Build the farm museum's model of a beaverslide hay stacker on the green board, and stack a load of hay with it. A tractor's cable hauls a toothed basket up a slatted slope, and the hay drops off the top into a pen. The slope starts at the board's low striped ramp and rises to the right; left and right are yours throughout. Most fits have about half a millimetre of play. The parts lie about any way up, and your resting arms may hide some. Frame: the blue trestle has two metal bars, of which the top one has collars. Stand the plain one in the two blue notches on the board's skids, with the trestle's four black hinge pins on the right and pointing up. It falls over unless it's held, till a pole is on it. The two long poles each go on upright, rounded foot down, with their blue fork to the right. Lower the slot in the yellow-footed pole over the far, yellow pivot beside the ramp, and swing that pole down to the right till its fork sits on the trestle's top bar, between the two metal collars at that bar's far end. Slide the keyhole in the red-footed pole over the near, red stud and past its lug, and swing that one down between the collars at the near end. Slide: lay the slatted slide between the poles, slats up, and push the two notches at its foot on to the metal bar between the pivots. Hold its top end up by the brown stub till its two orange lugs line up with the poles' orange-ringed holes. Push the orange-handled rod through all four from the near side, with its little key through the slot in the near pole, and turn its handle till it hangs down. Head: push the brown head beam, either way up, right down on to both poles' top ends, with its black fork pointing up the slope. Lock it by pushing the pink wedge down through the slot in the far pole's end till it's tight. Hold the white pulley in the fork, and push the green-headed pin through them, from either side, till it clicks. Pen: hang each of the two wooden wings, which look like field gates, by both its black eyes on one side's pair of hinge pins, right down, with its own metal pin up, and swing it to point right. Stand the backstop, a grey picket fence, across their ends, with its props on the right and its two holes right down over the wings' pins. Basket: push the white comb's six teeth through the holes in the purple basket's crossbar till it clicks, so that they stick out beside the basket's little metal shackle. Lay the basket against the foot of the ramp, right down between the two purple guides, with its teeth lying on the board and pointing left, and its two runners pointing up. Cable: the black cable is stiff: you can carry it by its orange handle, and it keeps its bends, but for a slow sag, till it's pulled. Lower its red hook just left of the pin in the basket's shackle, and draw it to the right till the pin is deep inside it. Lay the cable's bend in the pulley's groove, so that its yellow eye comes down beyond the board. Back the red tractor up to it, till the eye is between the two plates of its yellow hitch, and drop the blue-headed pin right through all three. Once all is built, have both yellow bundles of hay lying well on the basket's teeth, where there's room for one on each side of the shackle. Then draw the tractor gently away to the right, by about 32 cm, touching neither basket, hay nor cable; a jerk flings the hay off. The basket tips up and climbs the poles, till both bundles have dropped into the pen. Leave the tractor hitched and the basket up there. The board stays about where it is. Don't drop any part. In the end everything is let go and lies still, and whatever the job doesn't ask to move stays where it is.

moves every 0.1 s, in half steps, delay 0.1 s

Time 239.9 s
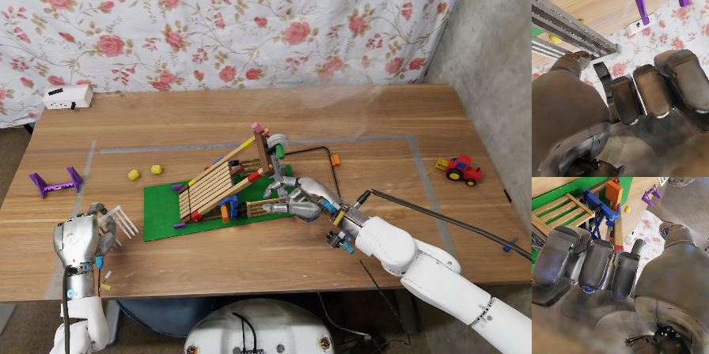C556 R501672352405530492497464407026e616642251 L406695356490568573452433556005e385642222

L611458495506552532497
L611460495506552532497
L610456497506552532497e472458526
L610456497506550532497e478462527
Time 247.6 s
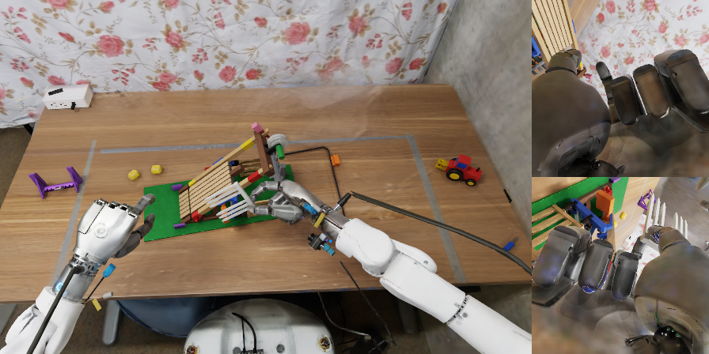C556 R492674352405528489499463407005e610648254 L433669345509562578496422563023e390638202

L400538522494452464505
L402538526494452464505
L402542530494452464505
L402542534494452464500
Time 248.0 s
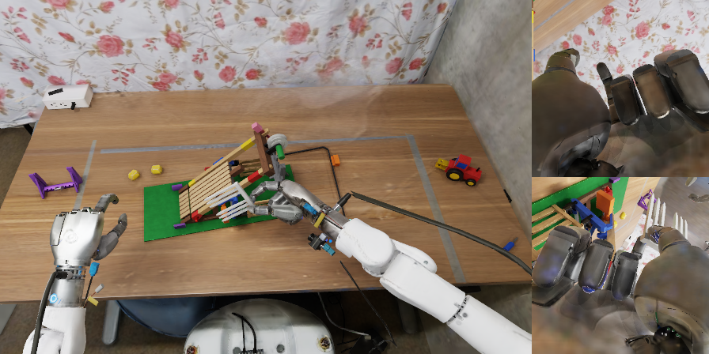C556 R492674352405528489499463407005e610648254 L413677350499565576455432557028e403649200

L401542540494452464500
L401542544494452464500
L399544548496452464500e570566567
L398546552496452464500e569562585
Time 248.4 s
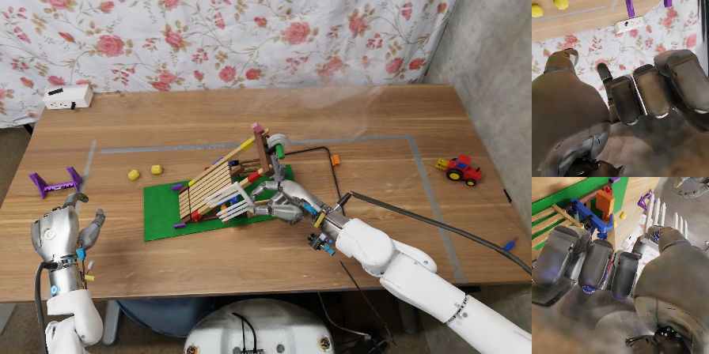C556 R492674352405528489499463407005e610648254 L392686357490569571422450538029e416661209

L398550556496452462500
L398550560496452462500
L398552566496452464500
L393552567496452466500
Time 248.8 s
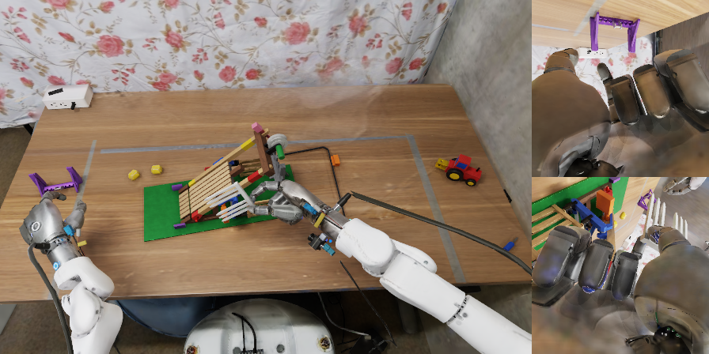C556 R492674352405528489499463407005e610648254 L372698368486575565404474510029e426669230

L402550566496458468500
L412546560496462470500
L429540550497468478500
L443532542497476482500
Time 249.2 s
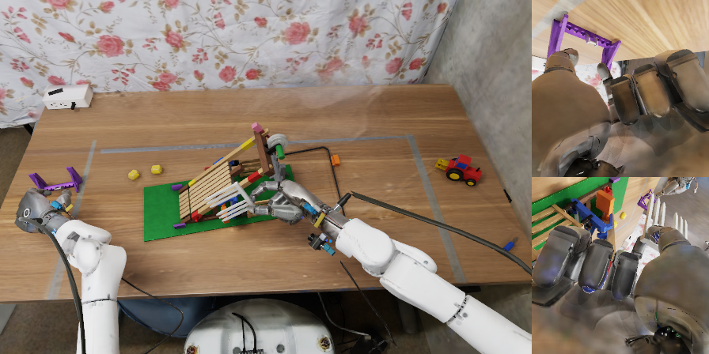C556 R492674352405528489499463407005e610648254 L355707381485579559402494484029e430670256

L462528528497484488500
L471518518499488492500
L486512507500494496500
L492504501
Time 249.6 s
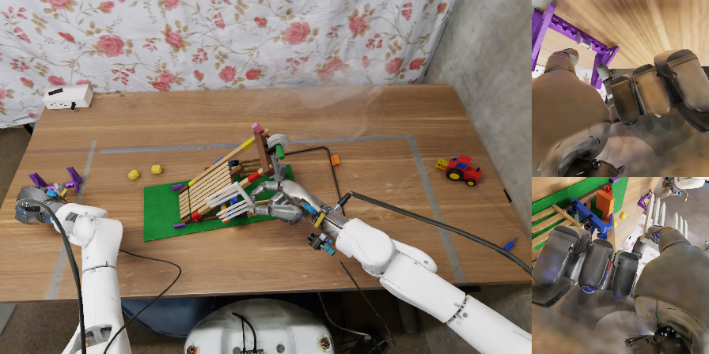C556 R492674352405528489499463407005e610648254 L350711385486581557403500476029e430666269

L496502498
hold
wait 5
L501510508
L501520516
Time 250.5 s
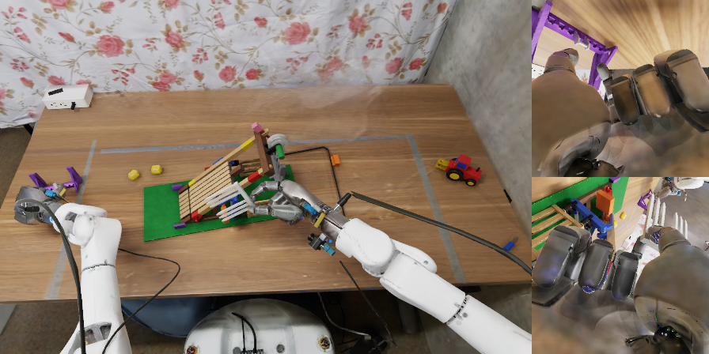C556 R492674352405528489499463407005e610648254 L350712385485581557403499476029e430666270

L501526518
L499522514
L499516510
L501514508
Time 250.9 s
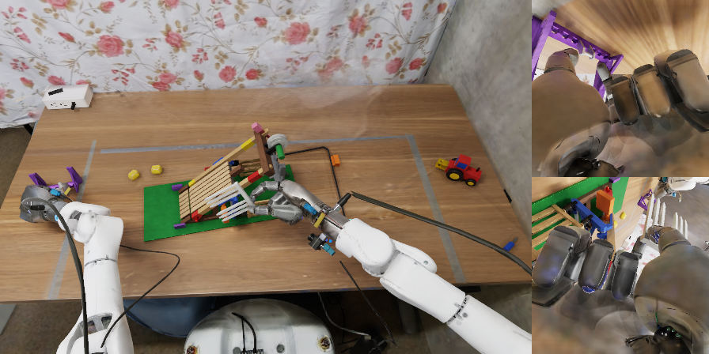C556 R492674352405528489499463407005e610648254 L350716388485581557403500476029e430664274

L499514508
L500510506
L498510506500500500494
L498510506500500500494
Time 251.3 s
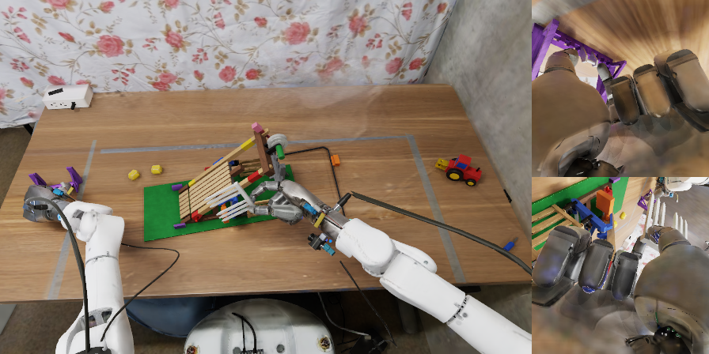C556 R492674352405528489499463407005e610648254 L350718390485581557403500476028e430663275

L498508502500500500473
L498502500500500500476
L498500500500500500487
L498500500500500500487
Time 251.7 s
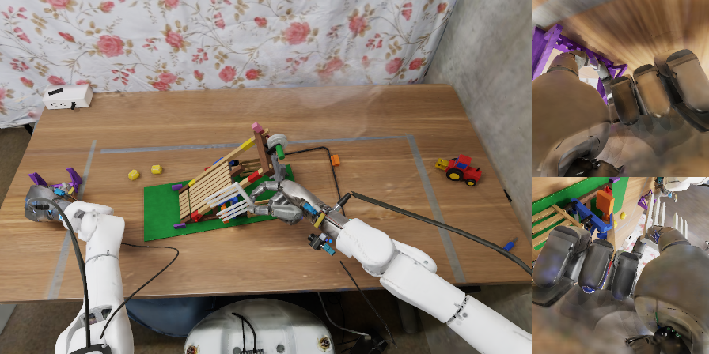C556 R492674352405528489499463407005e610649254 L350719390486581558403500476015e429663276

L498500500500500500487
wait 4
R494504500492502503497 L500480500
R490508499483504509497 L500460500
R480510501467508518497 L510440497502506504490
R474516502456512523497 L522434493504510506490
R474516504454512523497 L566446474507526514490
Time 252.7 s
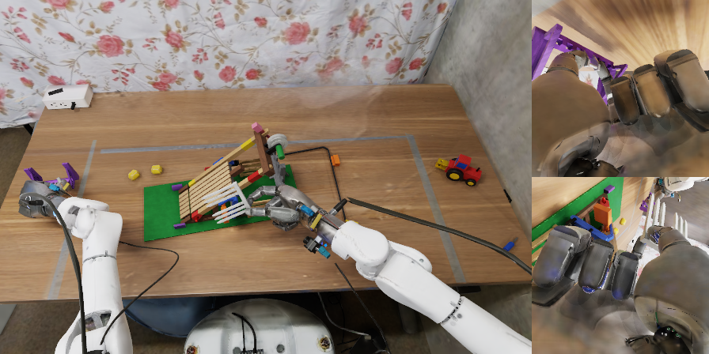C556 R488677351402515490500443418005e607652254 L351710389487580558402499479015e429666268

R476514506456512523497 L601452460511540521490
R481510509465510520497 L624468446511546523490
R484510507471508516497 L626462444511548523490
R490506507479506511497 L628458446510548525490
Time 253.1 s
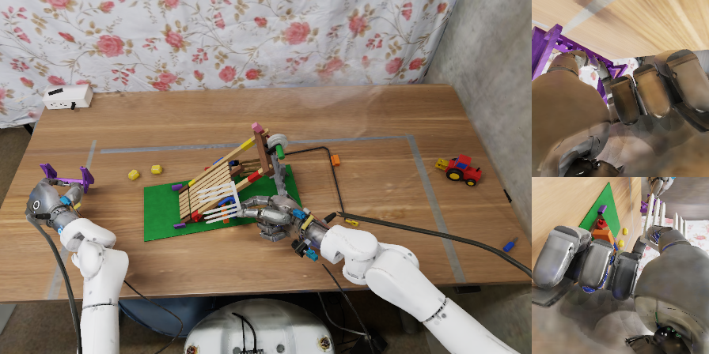C556 R484680351400499494505423436005e601658253 L372701381494573568401485508015e429671244

R494504506488504507497 L626460444510548525490
R498500506496502504497 L626462446513548523490
R500500504 L624462444513548523490
L624462446511548523490
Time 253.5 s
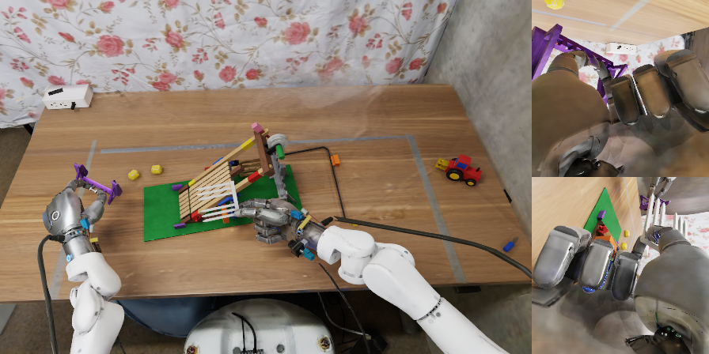C556 R483681351400496496506420440005e598659253 L396692371506567574413467537015e423667221

R500498504 L624462446510548525490
L624460446511546523490
L624462446511546523490
L624460446513548523490
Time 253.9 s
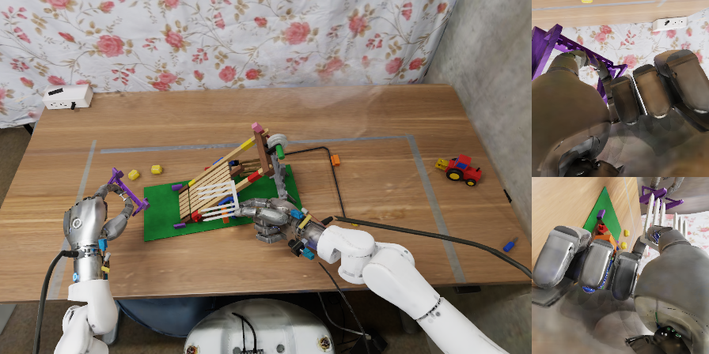C556 R483681352400496496506420440005e598659253 L420684361520563575436450559015e413660209

L622460448513548523490
L609464453511542521490
L599464456509538519490
L583470463507532514490
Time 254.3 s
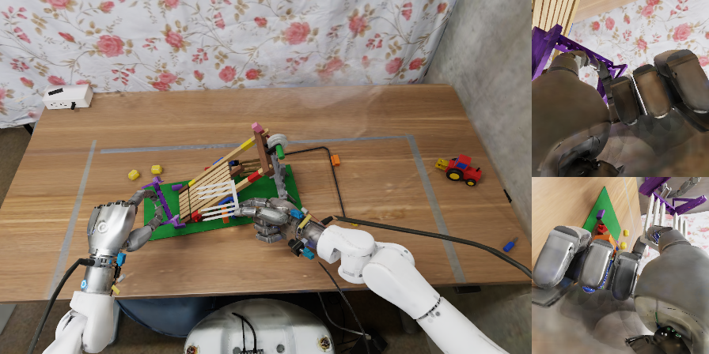C556 R483681352400496496506420440005e598659253 L442677351533562571465438570015e404654206

L568472470507526512490
L545480481505518508490
L533484486504512504490
L516492493504506502490
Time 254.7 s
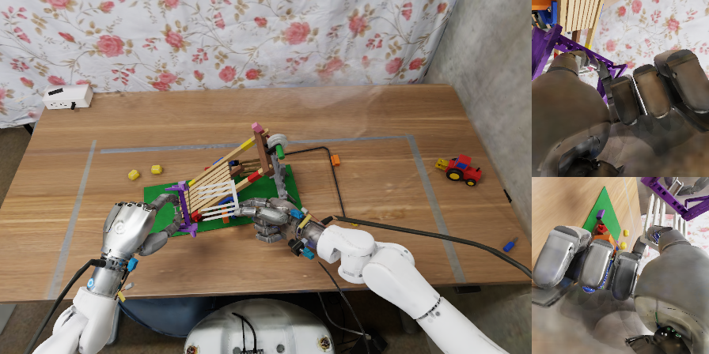C556 R483681352400495496506420440005e598659253 L452674347539562568478434572015e399651207

L508496497
hold
hold
hold
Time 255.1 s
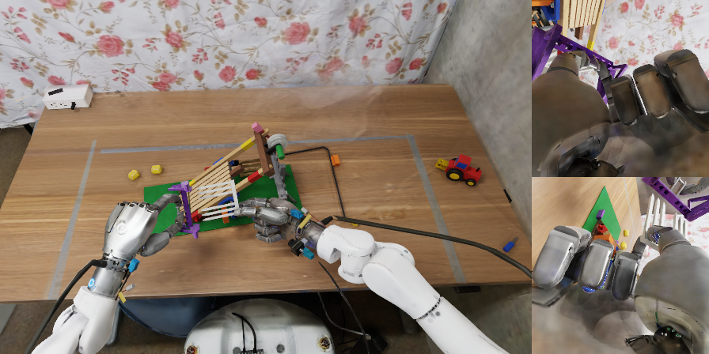C556 R483681352400495496506420440005e598660253 L453673347539561569480433571015e399650207

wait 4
R494500498
R488500495498500500497
R485500491496500502497
R483498491
R488498493
R488500493498500500497
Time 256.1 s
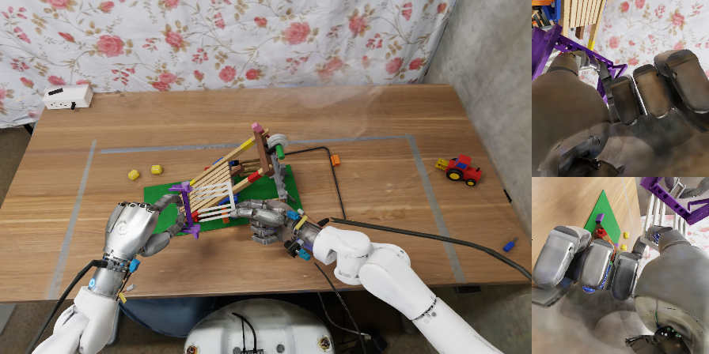C556 R480681350400494496507419442005e597661253 L453673347539561569480433571015e399650207

R486500493
R488498493
R494498496
hold
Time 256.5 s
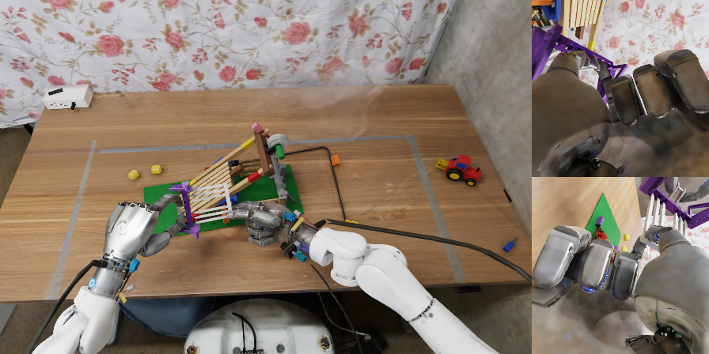C556 R479681350400494496507418443005e596661253 L453673347539561569480433571015e399650207

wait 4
R498500500500502502497
R494500498
R488500495
R488500495
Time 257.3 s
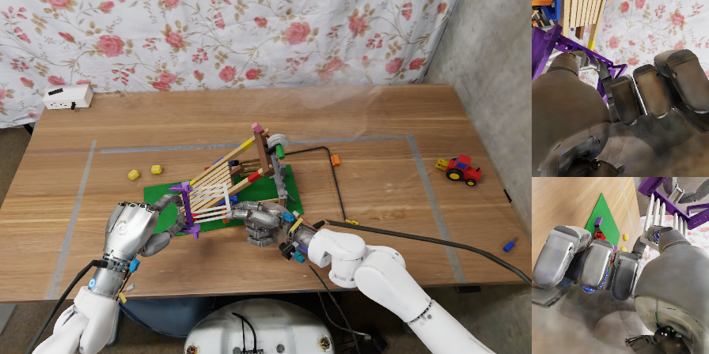C556 R478681349400494497507418443005e595662253 L453673347539561569480433571015e399650207

R486498497
R486498497
R486498497
R486498497
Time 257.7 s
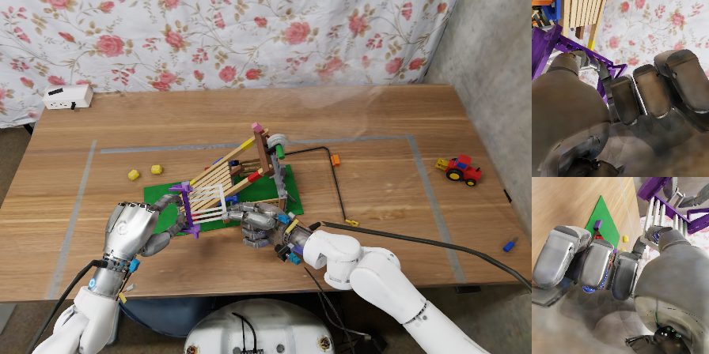C556 R475680349400494497507418443005e594663253 L453673347539561569480433571015e399650207

R486500497
R486500497
R486500497
R486500497
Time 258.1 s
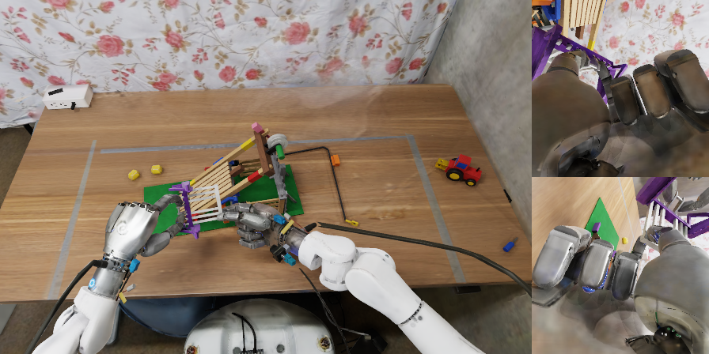C556 R473680348400494497507418443005e592663253 L453673347539561569480433571015e399650207

R490500497
R496500500
hold
hold
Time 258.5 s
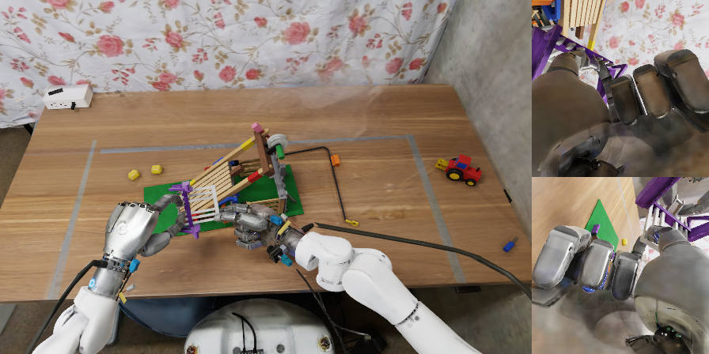C556 R472680348400494497507418443005e591664253 L453673347539561569480433571015e399650207

R500500500498500500514
R500500500498500500513
R500500500500500500509
hold
R516500505
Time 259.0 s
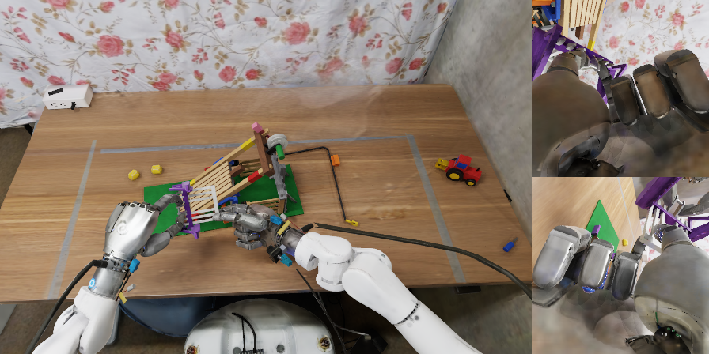C556 R472680348400494497507418443014e592663254 L453673347539561569480433571015e399650207

R532502506
R533500514
R523494520
R509486523500500498493
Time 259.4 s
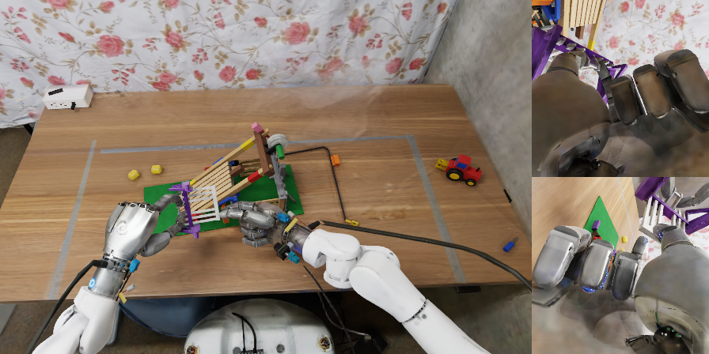C556 R476679350400493497507418443014e593662254 L453673347539561569480433571015e399650207

R502482526500500498493
R498480528500502500490
R496478528502502500495
R497488518
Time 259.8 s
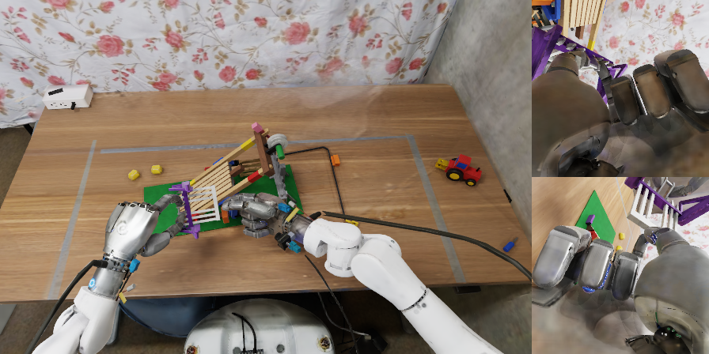C556 R476676355400494497507418443000e593662258 L453673347539561569480433571015e399650207

R499496508
hold
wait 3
R494502498
R488502495
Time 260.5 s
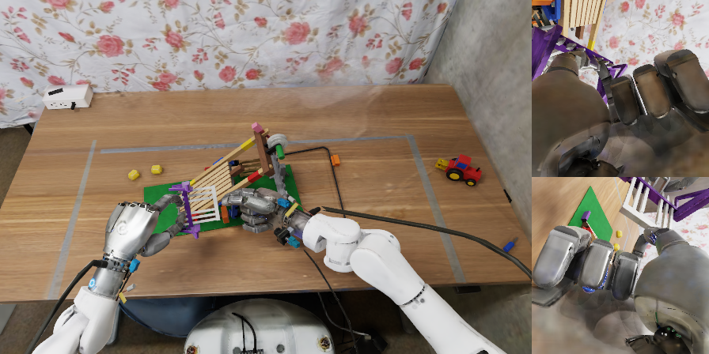C556 R476675356400494498506418442000e592663259 L453673347539561569480433571015e399650207

R484500495
R484498495
R484496495
R482496495
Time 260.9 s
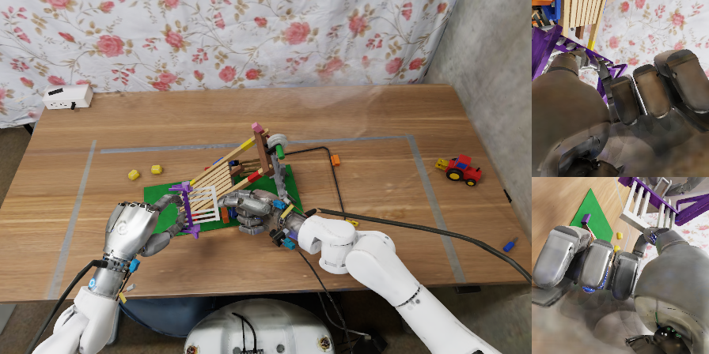C556 R473676355400494498506418443000e590663259 L453673347539561569480433571015e399650207

R480496493
R479498489
R483498489
R481498487 L504498498
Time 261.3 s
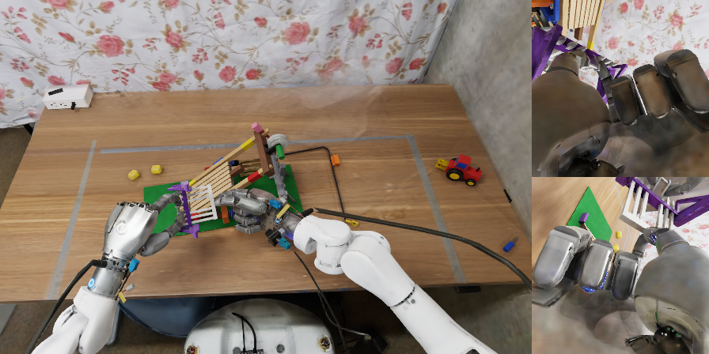C556 R471675356400495499505419442000e589664260 L452673347539562569479433571015e399650207

R477500484 L504498498
R479500485 L504498498
R477500482498496502500 L506498498
R475500480 L508496497
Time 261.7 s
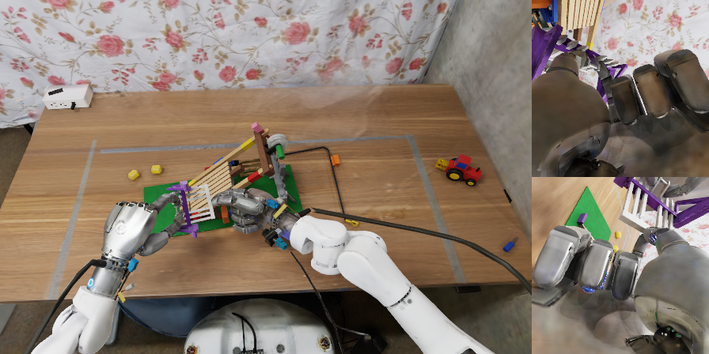C556 R470675356400495499504419442000e588665260 L452673347538562569479433571015e399650207

R477500480498496502500 L508496497
R483498481498494504500 L510496497
R489498485 L508496497
R496500494
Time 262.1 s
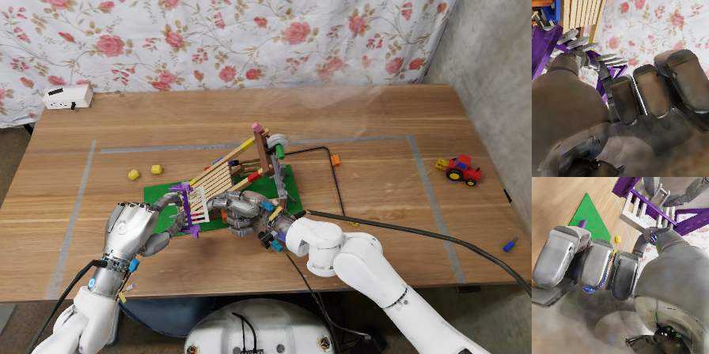C556 R467675353400494497507419442000e587665260 L453673347539561568480433572015e399650207

R498502498
R498502496
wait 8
R494498500
R488498499
R484496499
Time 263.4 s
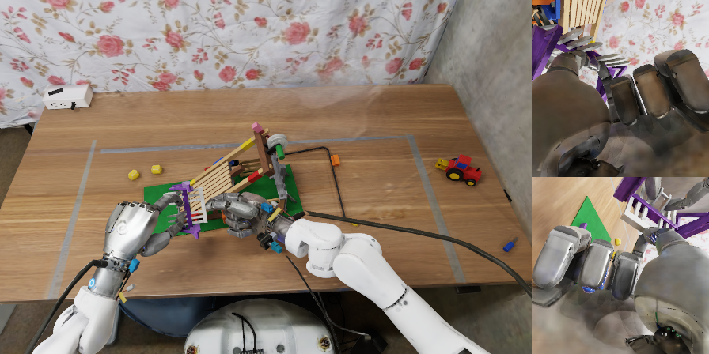C556 R466675353400494497507418443000e586665260 L453673347539561569480433571015e399650207

R482496497
R482496497
R482496499
R484496499
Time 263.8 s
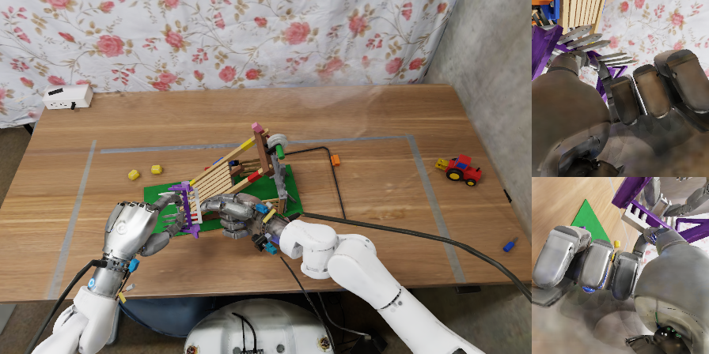C556 R463675352400493497507418443000e584666261 L453673347539561569480433571015e399650207

R484496499
R484496499
R482496499
R488496499
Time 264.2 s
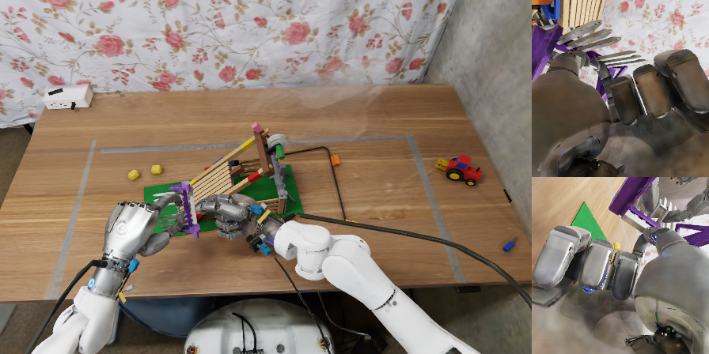C556 R461675351400494497507418443000e583667261 L453673347539561569480433571015e399650207

R494496500
R496496502
R496496502
R498496502
R498496500
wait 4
R496498500
R494498500
R494498500
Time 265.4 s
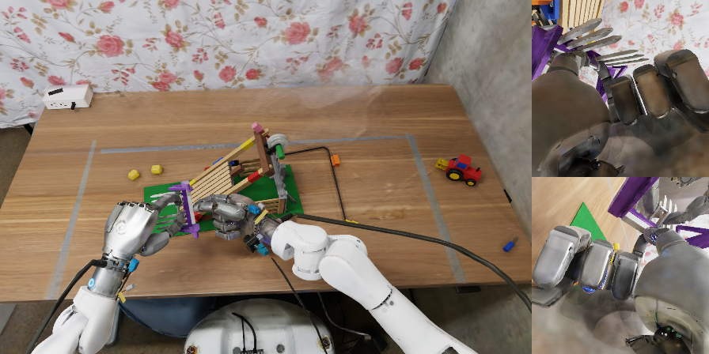C556 R460675352400494497507418442000e582667261 L452673347539561569479433571015e399650207

R496498498
R498498498 L504502498
R498498498 L504502498
R498498498 L504500498
R498498498 L504500498
R498498498 L504500498
R498498498 L504502498
R498498498 L504502498
R498498498 L504500498
R498498498 L504502498
R498498498 L504502498
R498498498 L504502498
R516500503 L495516510490502497490
R536502506 L487532521482502493490
R559498510500500498500 L465564544471502490490
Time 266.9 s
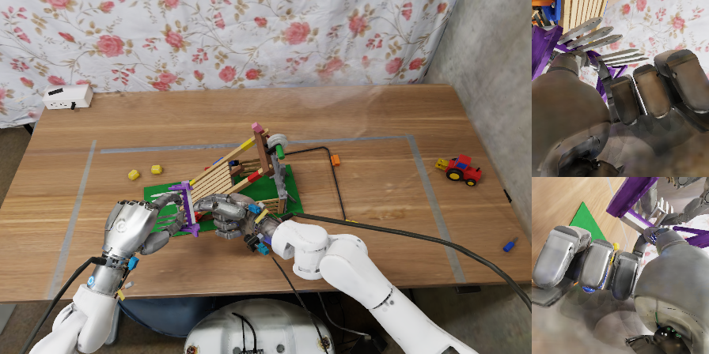C556 R461674351400492496509418443000e584666261 L453676348542564564479438576015e398651211

R579504517503502492500 L446582565461500485490
R586484510509496481514 L435594578457500485490
R584466495516490473509 L433596582455500483490
R580458501522490471509 L435592578457500485490
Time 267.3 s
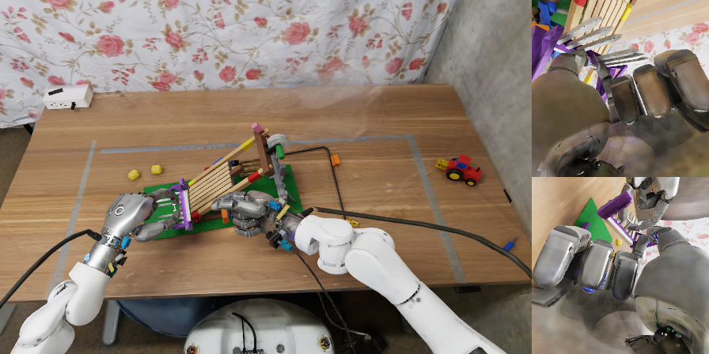C556 R474670350400501491505420440008e594660262 L443694360553575541475468591015e394653224

R576468509520490473500 L439582572461500485490
R567480512518490475506 L452566559469498488490
R565484518518492475505 L457556551474498492490
R561490520516492477507 L470538536482498493490
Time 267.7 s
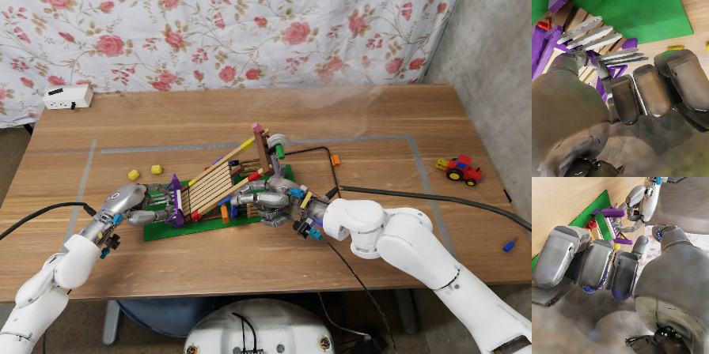C556 R486665350403518483498428431013e605651266 L435708371559577522475493596015e393655241

R559492520516492477505 L476526529488498495490
R559496524516494477507 L487514515494498498490
R559496524516494477506 L491504509
R560498526516492477508 L494498506
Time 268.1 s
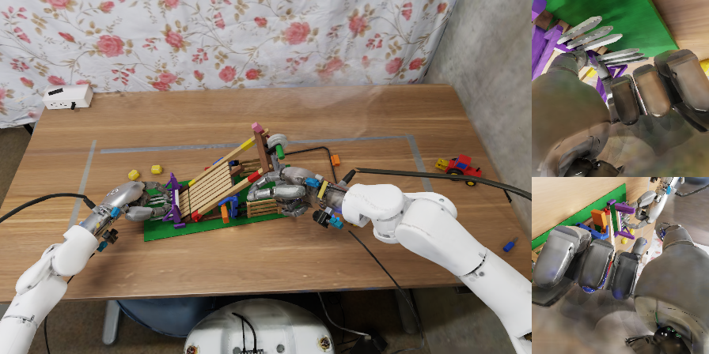C556 R495664352408533479494435424021e612641269 L433711374561577517475498597015e394655247

R560500530516492477505 L494498506
R564506536518492475507 L494498506
R566508538518492475505 L494498506
R571516543518490473511 L494498504
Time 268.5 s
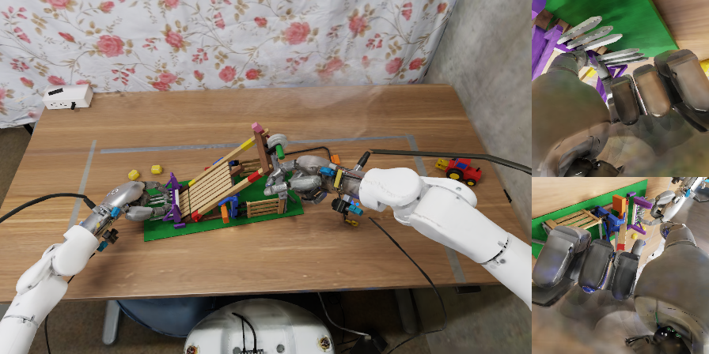C556 R505664357416548476492445417029e618631271 L432711374561577518474498597015e394655247

R575522547518488471510 L496498502
R582530559520488467511
R588538568522486465507
R593550578524484463511e497494518
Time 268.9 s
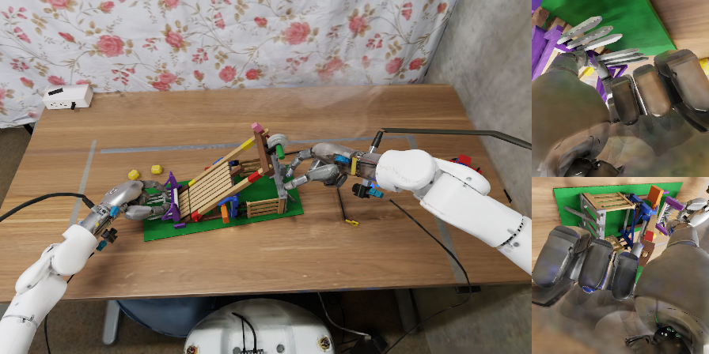C556 R519669366431568476492460409043e620624274 L432711375561577518474498596015e394655247

R597560586525484461508e488508523
R588568592522486465505
R584570596522486465500
R580576597522486467500
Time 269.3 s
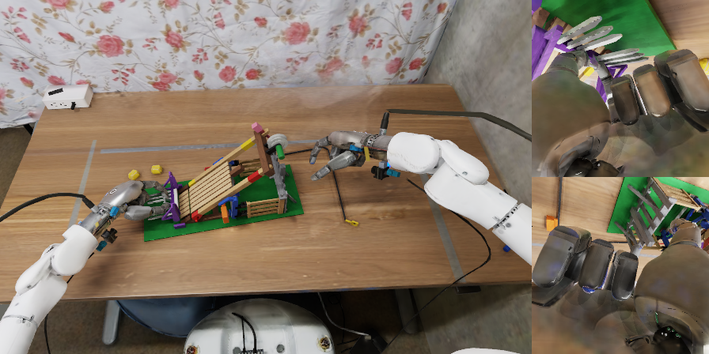C556 R535682383455587482497479402051e617625279 L432711375561577518474498596015e394655247

R576576597520486469500
R574582597518488471500
R570582597518490473500
R562576590515492479500
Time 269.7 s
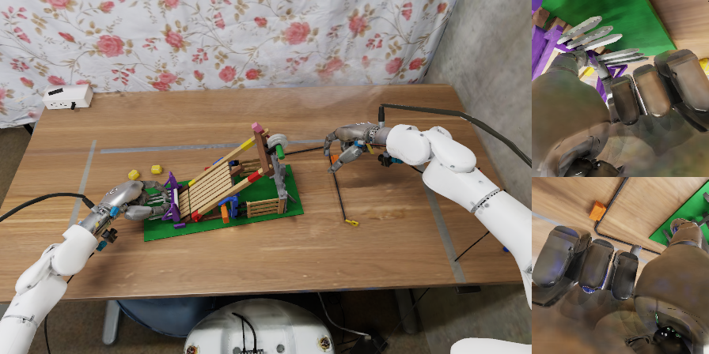C556 R548698401476597491505493400051e610630289 L432711375561577518474498596015e394655247

R555570584513494481500
R546558571511496485500
R536548558507498488500
R529532542505500492500
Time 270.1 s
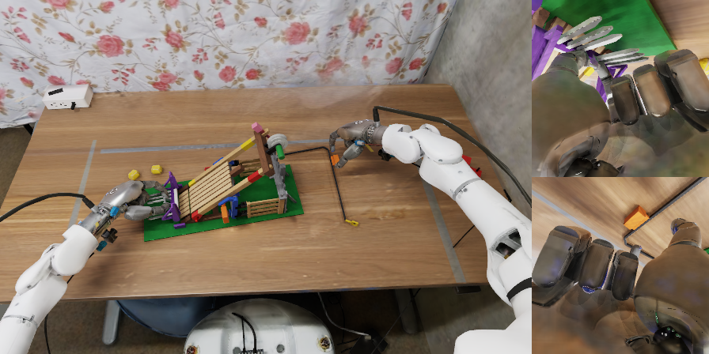C556 R555711414486599497511499401051e601632298 L432711375561577518474498596015e394655247

R524520532504500494500
R519508519
R515500511
R514498507
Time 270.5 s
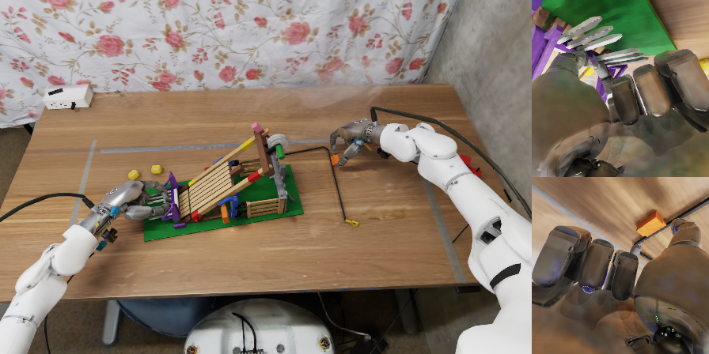C556 R556713417488599498512500401051e596632303 L432711375561577518474498596015e394655247

R514498507
R510498505
R506498502
R504498502
